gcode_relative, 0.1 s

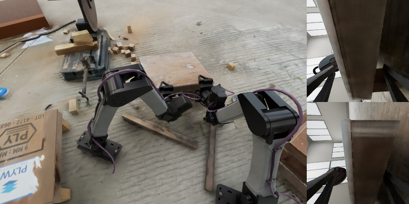R 472 -35 101, 85 50 -18, -16 -9 -98, 90. L 363 136 94, 84 51 -19, -18 -7 -98, 90. Camera -118 7 701, 53 20 -82, 36 -93 1

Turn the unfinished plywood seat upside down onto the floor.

T1 G91 G1 X0.0 Y-0.1 Z-0.3
T2 G91 G1 X0.3 Y-0.4 Z0.3
